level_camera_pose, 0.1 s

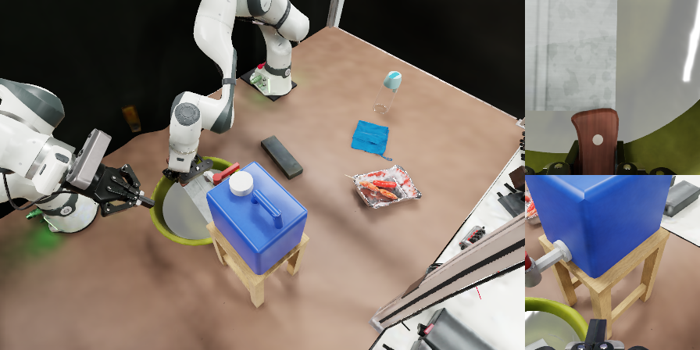R -264 598 334, 72 70 -6, -8 0 -100, 1. L -305 910 614, -29 96 4, -70 -18 -69, 28. Camera 1004, 0 82 57, 100 0 0
R434650333572570494492500400001 L424727404471596504430482431028

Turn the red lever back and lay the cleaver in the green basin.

R434649333572570494491500400000 L424728404473596506430485431000
